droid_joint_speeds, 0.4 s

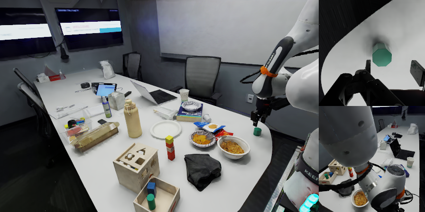R joints -74 29 14 -137 -25 166 -22, 279 -401 87, 1 -2 -100, 27 96 -1, 64. Camera 42 499 615, 71 -56 -43, -65 -76 -10

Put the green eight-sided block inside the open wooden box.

[0.01, 0.06, -0.03, 0.04, -0.01, 0.02, -0.01, 0.28]
